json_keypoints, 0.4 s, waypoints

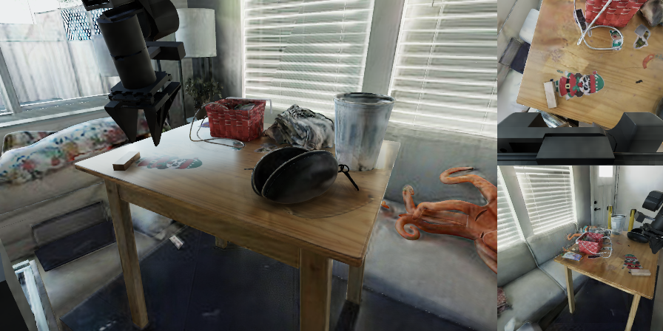R 304 58 83, 28 20 -94, 52 -85 -3, 47. Camera 105 -440 244, 62 67 -40, 73 -68 -1
{"arm": {"points": [270.4, 33.3, 195.3, 286.1, 86.4, 83.6, 321.2, 28.9, 81.6]}}

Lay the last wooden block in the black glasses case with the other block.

{"arm": {"points": [225.7, 90.6, 183.2, 236.1, 149.0, 73.5, 283.3, 100.0, 72.9]}}
